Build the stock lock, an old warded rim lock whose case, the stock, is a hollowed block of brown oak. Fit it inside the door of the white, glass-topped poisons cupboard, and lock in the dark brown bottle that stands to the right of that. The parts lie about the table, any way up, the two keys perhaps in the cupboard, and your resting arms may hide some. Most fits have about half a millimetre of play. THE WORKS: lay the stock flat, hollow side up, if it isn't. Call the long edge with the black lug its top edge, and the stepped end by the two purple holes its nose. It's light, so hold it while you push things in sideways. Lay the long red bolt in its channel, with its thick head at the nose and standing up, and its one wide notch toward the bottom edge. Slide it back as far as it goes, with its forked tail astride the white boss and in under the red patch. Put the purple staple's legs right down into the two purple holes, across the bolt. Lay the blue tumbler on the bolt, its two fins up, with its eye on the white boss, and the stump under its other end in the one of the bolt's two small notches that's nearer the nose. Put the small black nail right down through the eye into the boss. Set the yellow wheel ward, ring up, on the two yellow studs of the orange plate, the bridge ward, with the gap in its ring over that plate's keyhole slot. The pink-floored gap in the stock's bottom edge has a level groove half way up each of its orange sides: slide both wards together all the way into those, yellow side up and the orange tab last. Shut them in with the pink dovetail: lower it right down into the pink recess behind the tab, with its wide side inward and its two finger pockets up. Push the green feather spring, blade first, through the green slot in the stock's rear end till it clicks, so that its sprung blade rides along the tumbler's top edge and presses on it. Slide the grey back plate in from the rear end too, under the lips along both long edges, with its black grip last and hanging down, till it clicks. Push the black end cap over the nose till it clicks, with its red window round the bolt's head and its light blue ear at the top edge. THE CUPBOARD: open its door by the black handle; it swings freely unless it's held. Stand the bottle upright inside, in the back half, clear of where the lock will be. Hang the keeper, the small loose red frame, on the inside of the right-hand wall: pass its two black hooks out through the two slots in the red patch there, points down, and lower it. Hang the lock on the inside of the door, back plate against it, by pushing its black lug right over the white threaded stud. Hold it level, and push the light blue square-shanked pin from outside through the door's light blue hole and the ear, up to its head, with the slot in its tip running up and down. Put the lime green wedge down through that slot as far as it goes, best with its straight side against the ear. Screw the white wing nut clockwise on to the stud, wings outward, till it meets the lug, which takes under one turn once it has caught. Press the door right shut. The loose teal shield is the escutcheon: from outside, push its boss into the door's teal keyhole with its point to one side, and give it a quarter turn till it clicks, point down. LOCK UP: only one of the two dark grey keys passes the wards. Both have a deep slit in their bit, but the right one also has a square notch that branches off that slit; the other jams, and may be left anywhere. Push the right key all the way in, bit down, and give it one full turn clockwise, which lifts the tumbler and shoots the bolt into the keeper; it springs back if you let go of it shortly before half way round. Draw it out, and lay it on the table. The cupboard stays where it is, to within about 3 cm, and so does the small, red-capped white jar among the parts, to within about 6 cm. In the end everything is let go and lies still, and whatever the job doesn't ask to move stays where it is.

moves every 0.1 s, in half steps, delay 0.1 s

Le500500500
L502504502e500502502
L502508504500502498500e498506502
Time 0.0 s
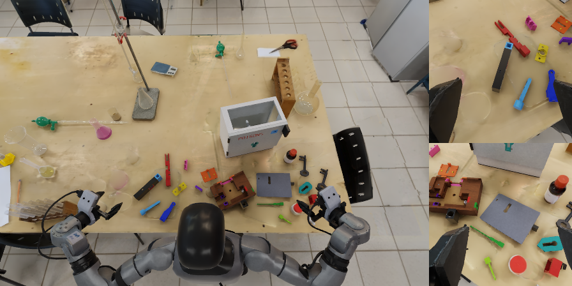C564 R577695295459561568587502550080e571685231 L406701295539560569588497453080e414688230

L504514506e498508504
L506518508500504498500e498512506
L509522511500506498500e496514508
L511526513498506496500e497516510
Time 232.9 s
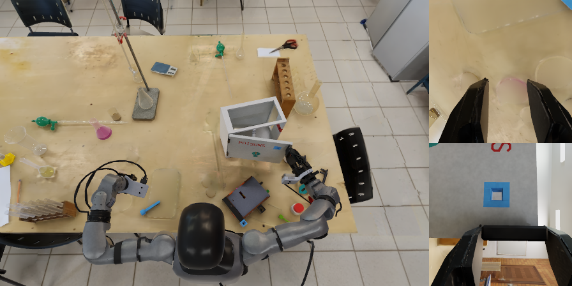C564 R568700337453500588499400500052e571674269 L415721313504596528466527410033e412677253

R466504428498476500500
R464504428498476500500
R464504436500478502500
R465504446500480502500
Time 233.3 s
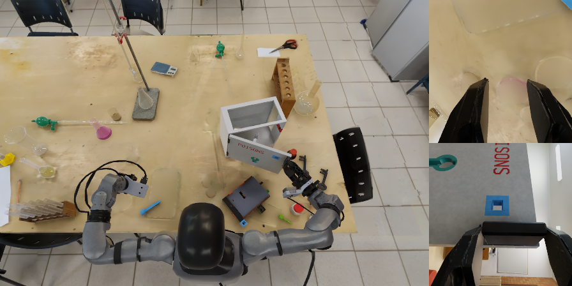C564 R563700325441501581499400500052e572671262 L415721313504596528466527410033e412677253

R472502462500484500500
R476504471500488500500
R485504485500492500500
R490502493
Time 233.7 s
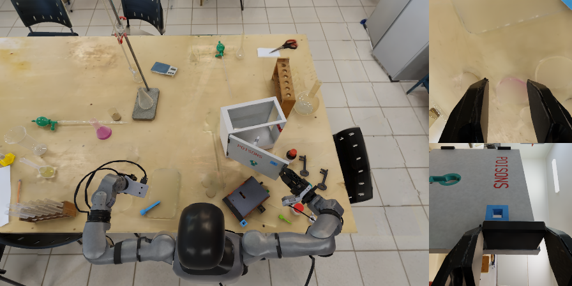C564 R560700319435500576499400500052e572670258 L415721313504596528466527410033e412677253

R494502496
R494502498
R494502498
R496502498
R496502498
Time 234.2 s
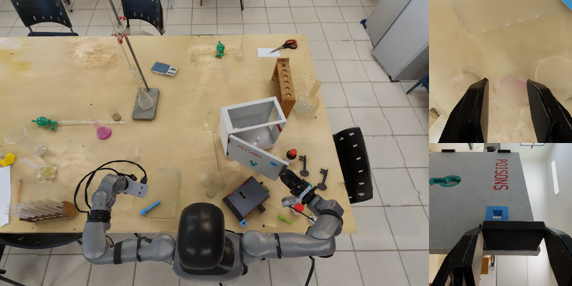C564 R559700318435500576499400500052e572670258 L415721313504596528466527410033e412677253

R496502500
R496502500
R496502500
R498502500500500500514
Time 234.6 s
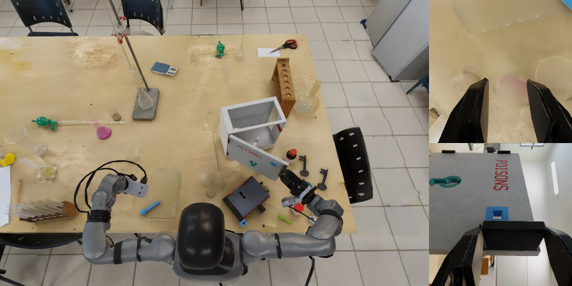C564 R559700318435500576499400499052e572670258 L415721313504596528466527410033e412677253

R498502500500500500514
R502502500498500500510
R504502500
R510502493
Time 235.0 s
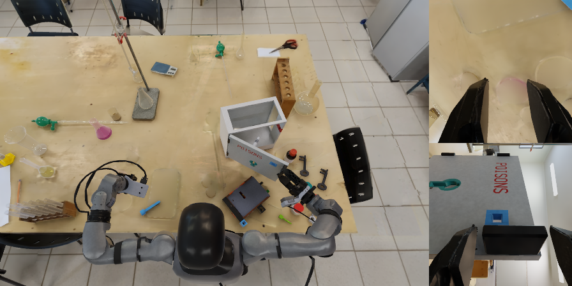C564 R558700318434500575500400499065e572670258 L415721313504596528466527410033e412677253

R515500487
R519500481
R521502479
R521502479
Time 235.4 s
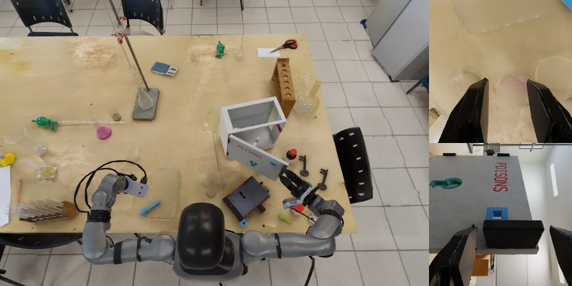C564 R560700316433500575500400499065e572670258 L415721313504596528466527410033e412677253

R521502479
R515502485
R510502491
R506502496
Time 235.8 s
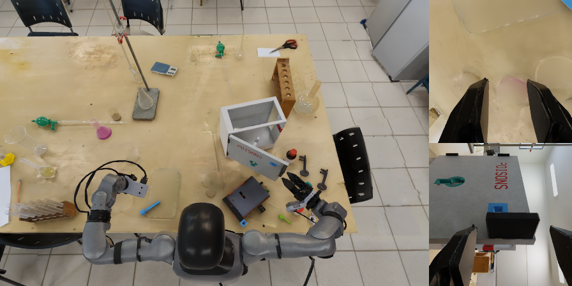C564 R562700314433500574500400499065e572670257 L415721313504596528466527410033e412677253

R506502496
R506500498
R506502498
R504502498
hold
